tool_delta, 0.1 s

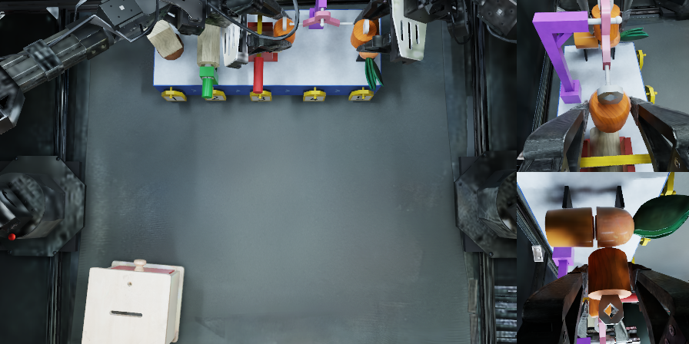R 136 715 293, -47 88 -1, 0 -1 -100, 38. L 5 711 302, 87 50 -1, -1 0 -100, 38. Camera 868, -6 99 8, 100 6 0

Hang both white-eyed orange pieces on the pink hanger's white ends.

R490492506502498502489 L500500500500500500488
